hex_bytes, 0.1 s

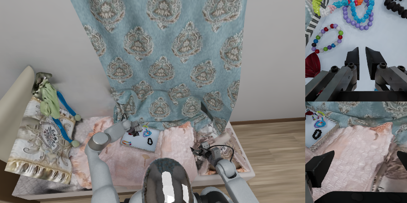R 322 1070 506, -31 58 76, 93 2 37, 98. L -138 1273 708, 30 93 22, 29 13 -95, 14. Camera 1345, 0 75 66, 100 0 0

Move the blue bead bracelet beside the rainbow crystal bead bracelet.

80080080080080080000089C7F583085F84079AC6E
